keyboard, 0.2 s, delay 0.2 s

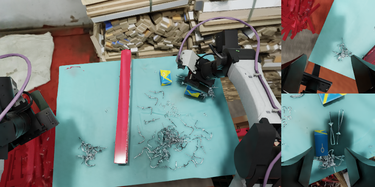R 203 677 336, -44 86 26, 30 -13 94, 59. L -292 549 124, -25 89 39, 85 1 52, 86. Camera 764, -1 92 38, 100 1 0

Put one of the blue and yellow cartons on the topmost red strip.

-
